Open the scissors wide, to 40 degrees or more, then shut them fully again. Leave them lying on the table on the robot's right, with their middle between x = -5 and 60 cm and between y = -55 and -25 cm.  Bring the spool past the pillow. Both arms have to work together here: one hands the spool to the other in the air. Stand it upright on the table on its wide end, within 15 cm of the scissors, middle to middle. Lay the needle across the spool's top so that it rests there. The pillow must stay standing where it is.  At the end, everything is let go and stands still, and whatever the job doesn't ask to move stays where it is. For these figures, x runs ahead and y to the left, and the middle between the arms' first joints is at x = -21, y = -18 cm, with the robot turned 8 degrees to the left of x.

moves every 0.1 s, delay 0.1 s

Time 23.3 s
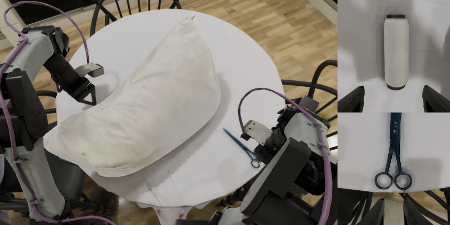C564 R568681304500600501572500569019 L432676349527595487573470439059

L509520495
L508517501504499501500
L506513508506498501500
L505514506505497501500
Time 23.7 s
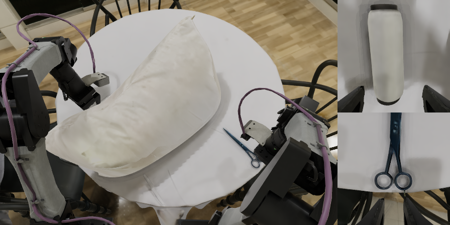C564 R568681304500600501572500569019 L435684344527595482572468438059

L503507508505497501500
L503506508505498501500
L502505508505498501500
L502507506504498500500
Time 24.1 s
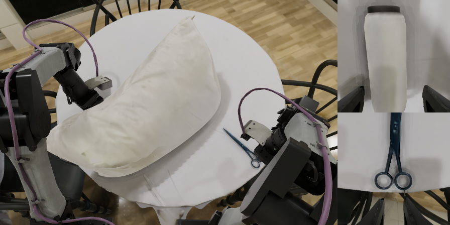C564 R568681304500600501572500569019 L436688344527595484572469438059

L502507505504498500500
L502504506503498500500
L502505506503498501494
L503505506503498501494
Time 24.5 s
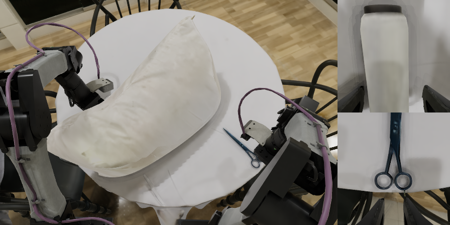C564 R568681304500600501572500569019 L437690344527595484572469438058

L502506505502498501489
L501505504502497501488
L499503504502497500488
L499502504502497500488
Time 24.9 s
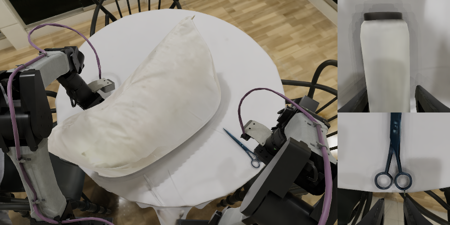C564 R568681304500600501572500569019 L438691344527595485572470438042

L499501504502498500488
L499500504502498500488
L499500504502498501494
L499500504502498501494
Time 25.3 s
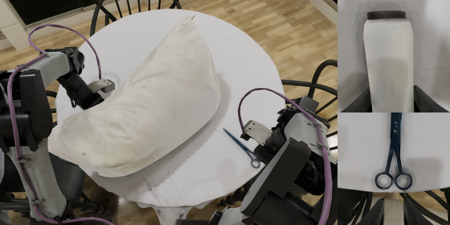C564 R568681304500600501572500569019 L438691344527595486573470438037

L499500504502499501494
L499500503502499501504
L498500503
L498500503
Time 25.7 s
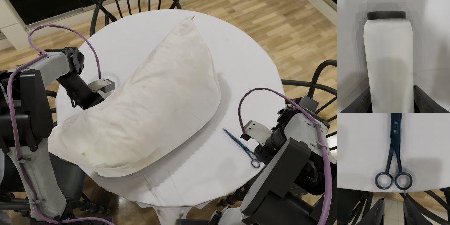C564 R568681304500600501572500569019 L438691345527595486574470439037

L498500503
L499500502
L499500502
L499500502
L499500502
L499500502
L499500502
L499500502
L499500502
L499500502
L499500502
R496486503500500501500 L497492504
R492472506500499502500 L495484506
R476458514502498506508 L493472508501501500500
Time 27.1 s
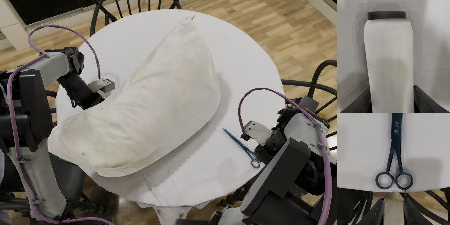C564 R568680304499600500572501569019 L438691345527595487574471439037

R462450522503497509508 L493462508
R446451521502496513508 L492455500500504495500
R438454516499497516500 L491453493499505492500
R442460508497499515506 L492458486499506491500
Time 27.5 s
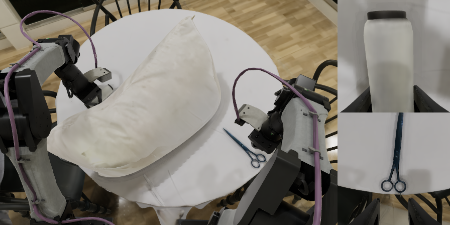C564 R559666312493600505568501574029 L435684352525597494573477436037

R448464504497500514505 L497460486501507490500
R454467501497501513500 L501462487503508489500
R467476500497502510500 L505468488502506490500
R467475501498501509500 L505471489502506490500
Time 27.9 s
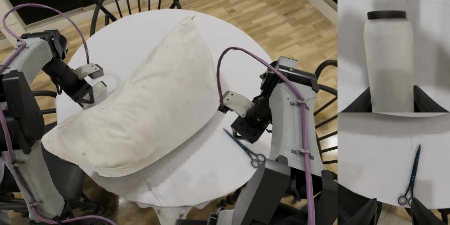C564 R544656315482598504564509576035 L431678351528596496569477431037

R464473502498501509500 L505472489503506489500
R459468504499499510500 L504470489503506489500
R468474503499500508500 L504472488502505490500
R468475502498501508508 L505473487502505490500
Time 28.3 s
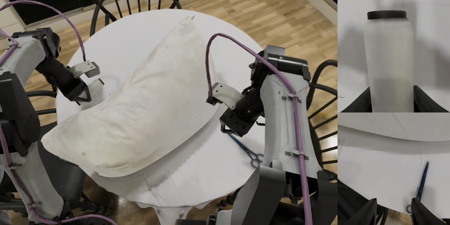C564 R535649316475597503562514577035 L429674352532595499564478426037

R465475502498501509508 L506473487503506489500
R459470505498500510500 L505472487504506488500
R467477503498500508500 L506475486502505490500
R468479504497501508500 L507475485502505490500
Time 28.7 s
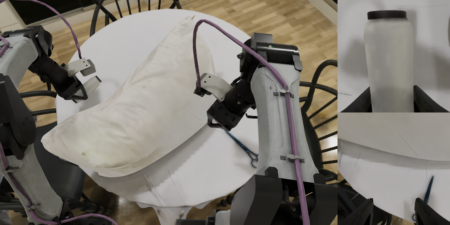C564 R525641318469595504559516579043 L428671352535594504559481422037

R466481505496501509500 L508475485502506489500
R460476509497500510500 L507474485503506488500
R467481507498500508500 L507476485502505489500
R467482507497500508515 L508475485502505489500
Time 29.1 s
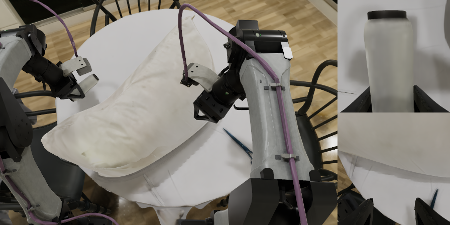C564 R516634320463593504557520580043 L427668352539592507555484418037

R465482508497500508515 L509474484502506488500
R459478512497499509508 L509472484503506488500
R467483509497500508500 L509474485502505489500
R466485509497500509500 L510472486503505489500
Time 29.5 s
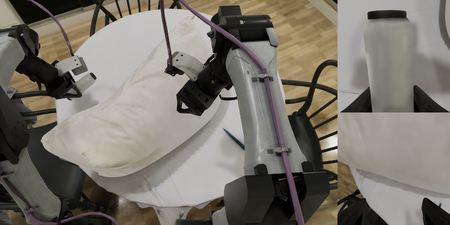C564 R506628323457590504553522582057 L426665351542590510550486415037

R464486510497500509500 L510472486503506488500
R457483515498499510500 L509470485504506487500
R465486512498499508500 L509472486503505488500
R465488512497499508500 L510470487504505488500
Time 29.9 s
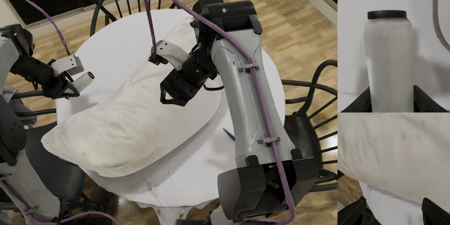C564 R496624326451587503550526583057 L425662350547588512545488412037

R463490513496499509500 L512468487504506488500
R455489517496498510500 L511466488505506488500
R464492513496499509500 L510468488504504489500
R463494513496499509500 L510467489505504489500
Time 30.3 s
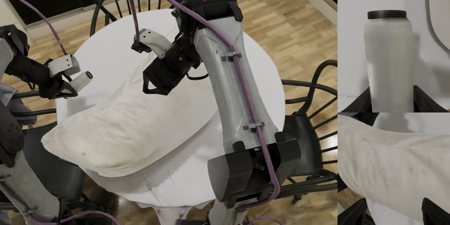C564 R486620330445583501546530584057 L426660349551585513540490409037

R461496514496498509500 L511465489506505488500
R454495519497497510500 L511465489507506488500
R462498514497497508500 L511468490505505489500
R463501514496498509500 L511467490505504489500
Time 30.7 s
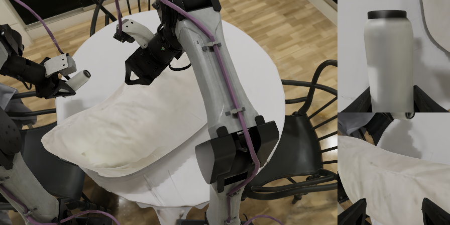C564 R475619335439579498541534585057 L426656349555582516535495407037

R462502516496498509500 L511466490506504488500
R454503521497497511500 L511465489506505488500
R462504515497497509500 L510467489505504489500
R463507513496497509500 L511467490505504489500
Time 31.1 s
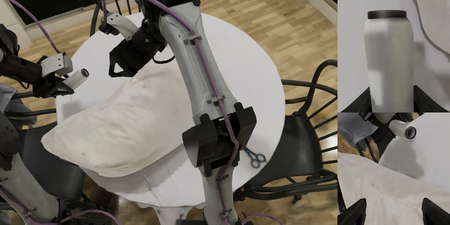C564 R465619339434575495537538585057 L426654348558579518531499405037

R466505513497498509500 L511468489504503489500
R464504515498498509500 L511468489504503489500
R466506512498498508500 L511468490504502489500
R474505508498498507500 L511470490503502490500
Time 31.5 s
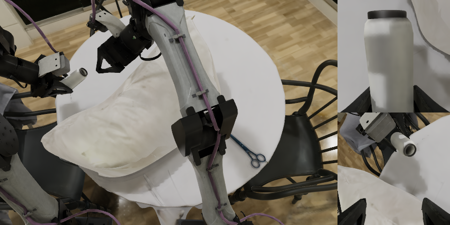C564 R457621343429570493533542585057 L426651348561577519527502404037

R479505506498499506500 L511471491503501491500
R480503507499499506500 L510471491502501491500
R479503508500499506500 L510471491502501491500
R478505508499498506500 L509472490502501491500
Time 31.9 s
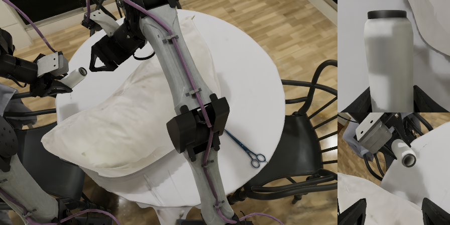C564 R453621345427568491531544584057 L426650348562576520525504403037

R480506506499498505500 L510473490501500490500
R481505506499498505500 L510474490501500491500
R483506503498498504500 L510473490501500491500
R483505503498498504500 L510474490501500491500
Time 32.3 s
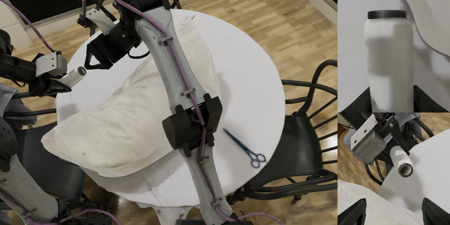C564 R449622347425566492529544585057 L426649348563575520524506403037

R486505501498498503500 L510474490500500491500
R489505500497499503500 L510475490500500491500
R491505499497499502500 L510475491499500491500
R491505499498499502500 L510476491499499491500
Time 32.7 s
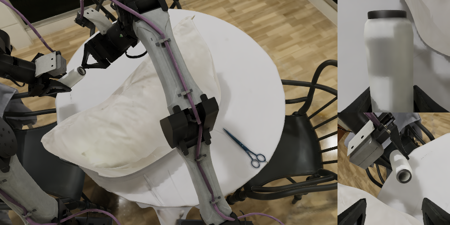C564 R448622347424564492528544585057 L426648347564574520523507403037

R491505499498499502500 L509476491499499491500
R491505499498498502500 L509481491499499492500
R492504500 L508485492498499494500
R494503501 L506491494498500496500
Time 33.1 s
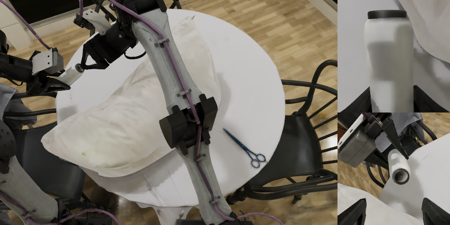C564 R446623347424564490527546584057 L427644346567571522524507403037

R497500501 L504496496498500498500
R500498501 L502500498
R500497501 L500502499
L500502500
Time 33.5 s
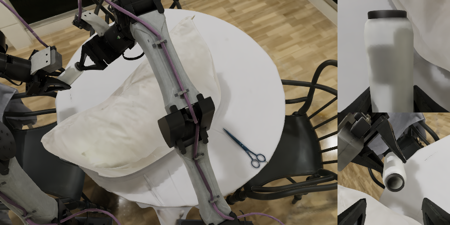C564 R445624347423563489526547584057 L429642345569569521524505403037

L500502500
L500502500
L499503500
L499502500
L499502500
L500502500
L499502500
R499501501 L499502500
R495503502500501500500 L499502500
R490506504501501501500 L499502500
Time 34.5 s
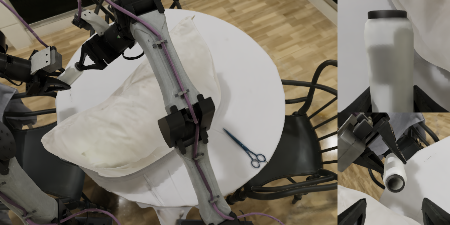C564 R445623347423562489526547585057 L429642345569569521524505403037

R486509503 L499502500
R484512501501502502500 L499502500
R487513498 L500502500
R493512494499503501500 L500502499
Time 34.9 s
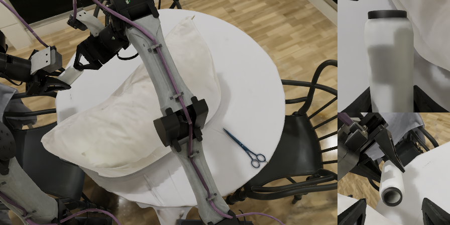C564 R441625349421561491524545586057 L428642345569569521524505403037

R499509493497503499500
R501504494499503500500
R501503495
R501502495
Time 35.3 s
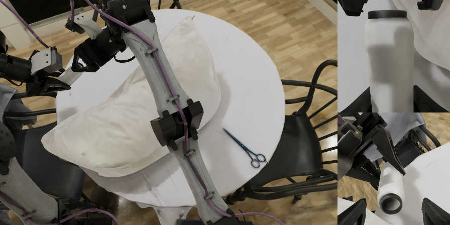C564 R439627348421561489525547585057 L428642345569570521524505403037

R501503495
R502502496
R502502497502503501500
R502502498502503501500
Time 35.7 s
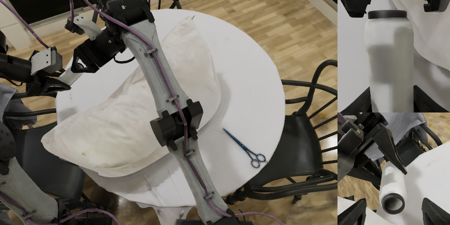C564 R439628348422561489525548584057 L428642345569570521524505403037

R502501499502503502500
R501501499502502502500
R501500499502502502500
R501500498502502503500
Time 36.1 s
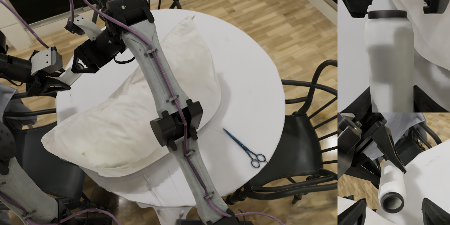C564 R439628348422562489526547584057 L428642345569570521524505403037

R501500498502502503500
R501500498502502503500
R501500498502502503500
R501500498502502503500
R501500498502502503500
R501500498502502503500
R498501499500499500500 L502497501
R496503498 L504495502
R494504497 L505493502
R493506497 L506491503
R493507498 L508489503
R493509500 L508487504
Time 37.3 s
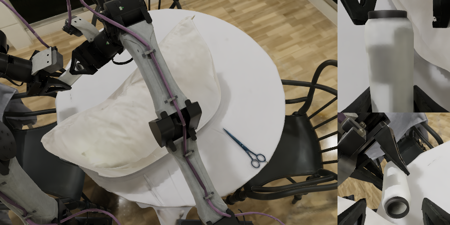C564 R438628346423562488525547584057 L429642345569570520524504403037

R495508502500500501495 L506488503
R497507503501500501495 L503490503
R498505503501501501490 L502492501
R498503502501501502490 L502493501
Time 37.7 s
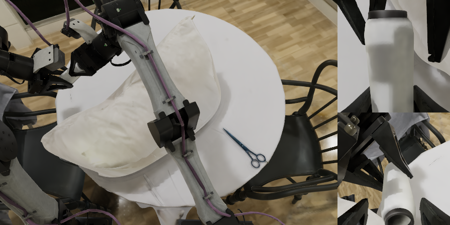C564 R437629346423563487525548584051 L430641346569570521524505403037

R498503502501501502490 L502493501
R498503502501501502490 L502493502
R498503502501501501490 L502494501
R499502501501501501490 L502497501
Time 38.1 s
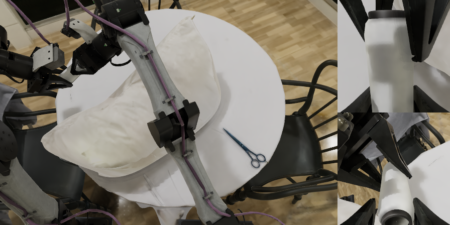C564 R437630346423563487525548584036 L430640346568570521525505403037

R499501500501501501490
R500501500501501501495
R500501500501501501495
R500501500501501501495
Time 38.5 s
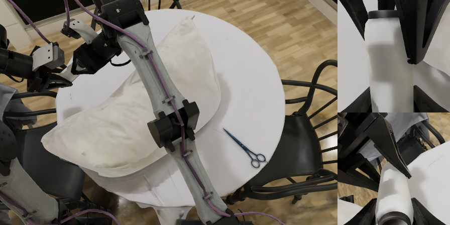C564 R437630346423563487525548584033 L430639346568570521525505403037

R500501500501501501505
R500501500
R500500500
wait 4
R500500501500500500500 L501499500500500499522
L501499500500500499522
L500500500500500499514
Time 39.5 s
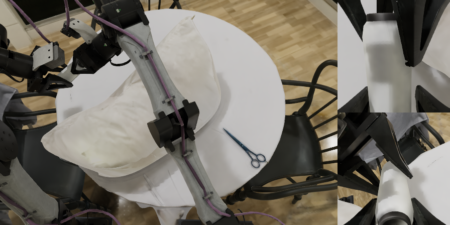C564 R436630347423562488525547584033 L431639346569570521525504403051

R501501497 L496501501
R502501496 L495502501
R502501497 L496502501
R513492498 L484499500500498502500
